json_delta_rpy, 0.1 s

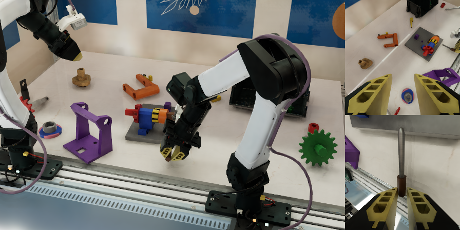R 117 -73 37, -4 42 -91, 23 -88 -42, 15. L 270 252 230, 45 -49 -74, -74 -67 0, 40. Camera -816 -344 756, 82 23 -52, 27 -96 0

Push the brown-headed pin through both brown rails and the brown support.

{"right": {"position": {"x": 0.2, "y": 2.3, "z": 0.1}, "rotation": {"roll": 0.8, "pitch": 0.7, "yaw": -2.0}, "grip": 0.00}}
